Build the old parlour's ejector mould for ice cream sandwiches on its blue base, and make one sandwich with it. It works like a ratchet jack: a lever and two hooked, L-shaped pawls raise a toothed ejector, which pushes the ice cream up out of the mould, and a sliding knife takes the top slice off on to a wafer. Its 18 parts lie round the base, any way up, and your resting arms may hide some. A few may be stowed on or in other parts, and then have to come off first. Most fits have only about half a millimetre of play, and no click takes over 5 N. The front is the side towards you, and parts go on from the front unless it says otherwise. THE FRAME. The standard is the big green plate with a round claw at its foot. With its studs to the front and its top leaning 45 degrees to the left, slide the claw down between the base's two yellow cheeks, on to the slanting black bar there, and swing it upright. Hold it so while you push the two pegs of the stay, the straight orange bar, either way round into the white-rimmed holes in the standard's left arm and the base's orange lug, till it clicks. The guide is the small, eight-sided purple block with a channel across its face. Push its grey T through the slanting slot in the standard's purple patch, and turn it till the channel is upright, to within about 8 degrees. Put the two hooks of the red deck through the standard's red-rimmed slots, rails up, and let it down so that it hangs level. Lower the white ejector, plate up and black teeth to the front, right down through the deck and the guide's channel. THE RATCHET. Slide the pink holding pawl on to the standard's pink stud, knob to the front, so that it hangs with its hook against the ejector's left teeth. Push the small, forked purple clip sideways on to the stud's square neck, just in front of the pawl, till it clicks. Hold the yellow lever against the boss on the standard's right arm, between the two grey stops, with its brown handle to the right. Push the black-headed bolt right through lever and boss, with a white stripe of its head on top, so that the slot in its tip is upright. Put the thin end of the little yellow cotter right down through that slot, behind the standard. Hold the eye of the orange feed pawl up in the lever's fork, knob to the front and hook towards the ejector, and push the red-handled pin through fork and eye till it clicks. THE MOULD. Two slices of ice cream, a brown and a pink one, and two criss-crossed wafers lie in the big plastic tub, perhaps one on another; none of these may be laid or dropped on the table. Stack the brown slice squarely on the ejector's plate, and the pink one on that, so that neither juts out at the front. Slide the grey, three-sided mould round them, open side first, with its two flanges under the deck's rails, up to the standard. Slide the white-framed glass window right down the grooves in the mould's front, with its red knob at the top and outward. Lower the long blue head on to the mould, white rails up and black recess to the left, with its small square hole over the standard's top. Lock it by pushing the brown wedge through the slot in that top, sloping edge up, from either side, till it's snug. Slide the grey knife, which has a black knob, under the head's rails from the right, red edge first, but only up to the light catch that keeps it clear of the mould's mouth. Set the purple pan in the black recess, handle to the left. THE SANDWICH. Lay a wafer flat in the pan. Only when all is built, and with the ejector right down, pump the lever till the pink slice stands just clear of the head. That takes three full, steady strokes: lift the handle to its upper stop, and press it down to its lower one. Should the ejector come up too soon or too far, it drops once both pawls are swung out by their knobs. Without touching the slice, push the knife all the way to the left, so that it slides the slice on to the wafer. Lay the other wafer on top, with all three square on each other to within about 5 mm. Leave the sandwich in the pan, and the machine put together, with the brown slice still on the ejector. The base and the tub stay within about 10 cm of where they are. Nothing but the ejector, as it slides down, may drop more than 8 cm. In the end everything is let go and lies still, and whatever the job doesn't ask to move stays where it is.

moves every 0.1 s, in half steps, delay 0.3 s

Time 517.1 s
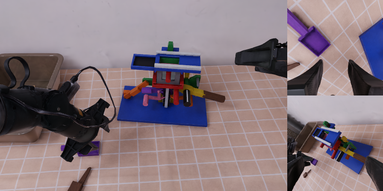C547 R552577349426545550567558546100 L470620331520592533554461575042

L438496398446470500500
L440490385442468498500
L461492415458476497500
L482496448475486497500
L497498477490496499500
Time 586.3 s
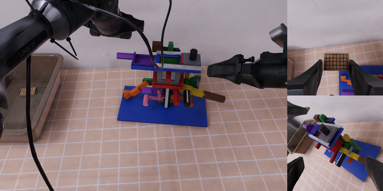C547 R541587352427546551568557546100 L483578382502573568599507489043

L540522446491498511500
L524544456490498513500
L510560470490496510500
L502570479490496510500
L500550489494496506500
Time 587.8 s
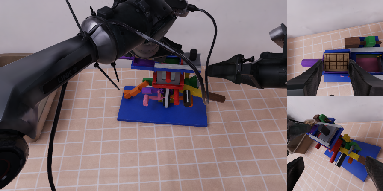C547 R541587352427546551568557546100 L499584367496577563598515488043

hold
L500500500
L501504499
L501506499
L501508499
L501504501
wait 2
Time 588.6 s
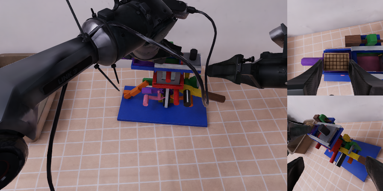C547 R541587352427546551568557546100 L498585367496577563598515488043

hold
hold
L503502503
hold
hold
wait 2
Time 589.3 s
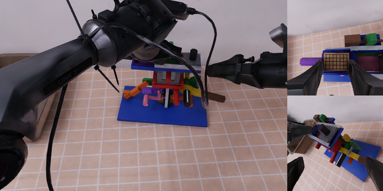C547 R541587352427546551568557546100 L499585367496577563598515488043

L500502500499500501507
L500502500499500501507
hold
hold
hold
hold
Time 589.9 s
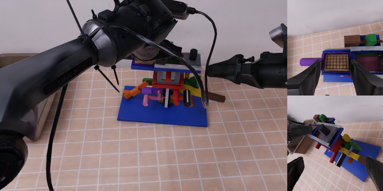C547 R541587352427546551568557546100 L499585367496577564598514488049

hold
hold
L499490490
L500478480
L500456460
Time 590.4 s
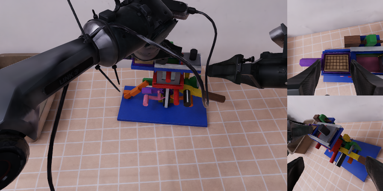C547 R541587352427546551568557546100 L499585367496577563598515489049

L500434446
L500446458
L497470477
L497490491
L496494499
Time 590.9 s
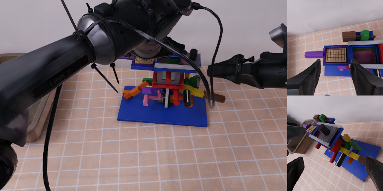C547 R541587352427546551568557546100 L499579361496577563598515488049

L496494499
L496494499
L499494499
L497496500
hold
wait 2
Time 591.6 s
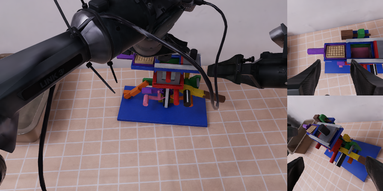C547 R541587352427546551568557546100 L500577359496577563598515488049

hold
hold
L499506499501500499460
L499510499500502497460
L499518501500502494466
L499524507501500490486
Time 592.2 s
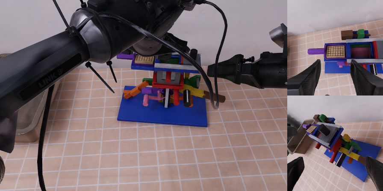C547 R541587352427546551568557546100 L500577359496577563598515488042

L499528510503500489500
L499528510501500487500
L503518509501500490500
L504514510501498490500
L506512509503498492500
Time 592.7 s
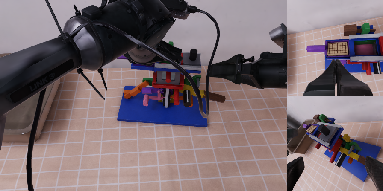C547 R541587352427546551568557546100 L498581359498578563598513487000

L504510507501500493500
L506510509501500493500
L506508511
L507510513
L507514516
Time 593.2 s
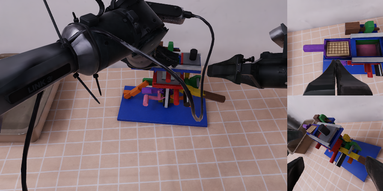C547 R541587352427546551568557546100 L497585360500578563599510487000

L507514513
L508514509
L508510506
L508506506
L508506506
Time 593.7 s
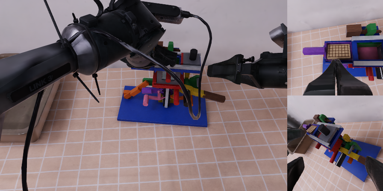C547 R541587352427546551568557546100 L497586362501577564599510487000

L508506506
L507506504
L503502503
hold
hold
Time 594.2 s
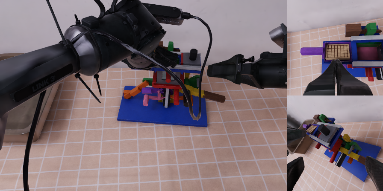C547 R541587352427546551568557546100 L498587362501577564599509487000

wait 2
L501500501
L501500504
L501500507
L500500508
L500502508
L501502507
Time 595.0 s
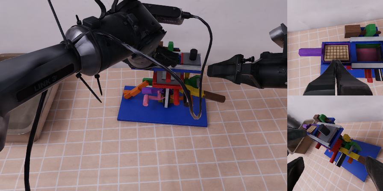C547 R541587352427546551568557546100 L498587363502577564599508488000

L501502507
L500500506
L499502507
L497502506
L497502503
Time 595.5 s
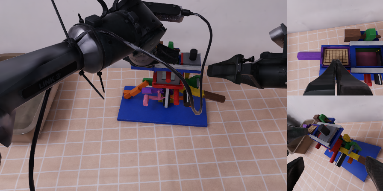C547 R541587352427546551568557546100 L499587364503577564599506488000

hold
L497502500
L496502499
L496504499
L494504497
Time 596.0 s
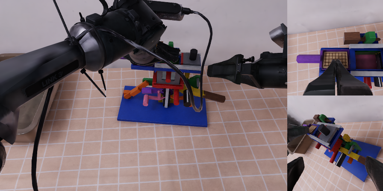C547 R541587352427546551568557546100 L499586366503577564599506488000

L496502499
hold
hold
hold
hold
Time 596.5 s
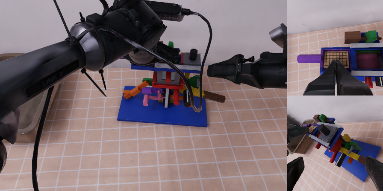C547 R541587352427546551568557546100 L498587366502577564599507488000

L501502501
hold
L500504503
L500504503
L500502503
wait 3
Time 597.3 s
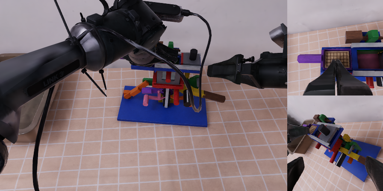C547 R541587352427546551568557546100 L498587366502577563599508488000

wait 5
R503506503490506507460 L501494496
R506512503480512511460 L501488490
R513526507462524524460 L503472475
R520536511449534534464 L506458458500502497500
R524544513440540539477 L517446444500508492500
R527546513436544541491 L533444434500514486500
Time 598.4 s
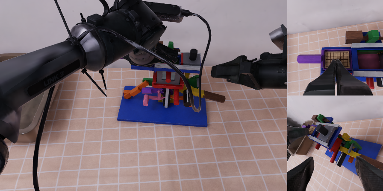C547 R541588352427546551567563539060 L498587366502577564599508488000

R527546510435546542500 L563450430499526473500
R527546510435546542500 L588454430499534465500
R528548509435546542500 L614450424502542453540
R528548509436546541500 L629444417505546445540
R527548507438548542500 L629440412505542436540
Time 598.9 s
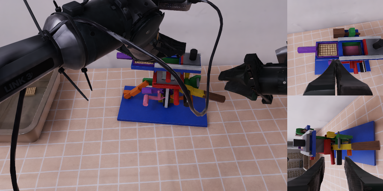C547 R545596354428548551551586491030 L504577356515576564598498480000

R527548504439548541500 L626438412505538431540
R527548504439548541500 L602450427505522431540
R527548502439548541500 L580460441506508432539
R527546502440548539500 L536480471505486439522
R525546500440546539500 L500494494505468448507
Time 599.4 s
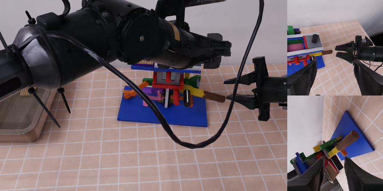C547 R550605356431550552515580442030 L528567341560559554580461455070

R518532499460532525500 L467506510503460460500
R510518499479518513500 L452514514503462480500
R504508499493508504500 L429530519499452490500
R504506499 L398554516496444501500
R504506499 L374576515493436510500
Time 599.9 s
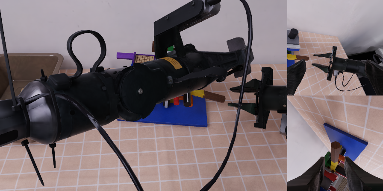C547 R554612356433553552479553418030 L533567337569533565566435463100

R503508497 L360588501489438520500
R504506499 L357588489486440525500
R503504500 L405556487490462518500
L452526488494482511500
L489504491
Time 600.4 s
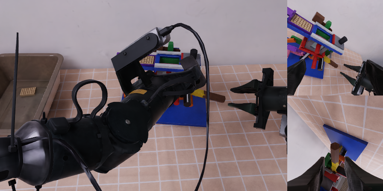C547 R554613356434553553476551418030 L511581341536538585578437495100

L501498490
L503496492
L503496492
L501498493
L501502496
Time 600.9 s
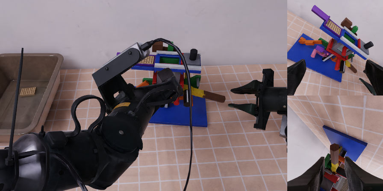C547 R554613356434554553476551418030 L501586340522543588581443508100

hold
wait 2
R491506506
R484510513
R477514517
R474512520501496499500
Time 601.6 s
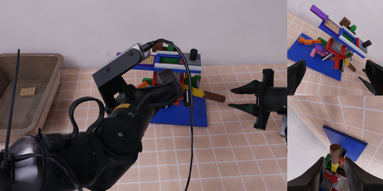C547 R554613356434554553475551418030 L501585339523543587582443507100

R476508521503496497500
R480504520504496499500
R486500514
R487498513
R484500513504496499500
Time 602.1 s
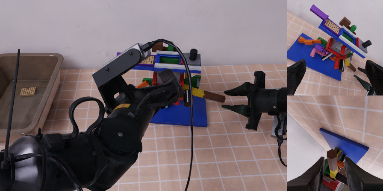C547 R551617358434555552475549417030 L501585339523543587582443507100

R483502514506496497500
R483502514506496497500
R486498511
R490494510
R493492507
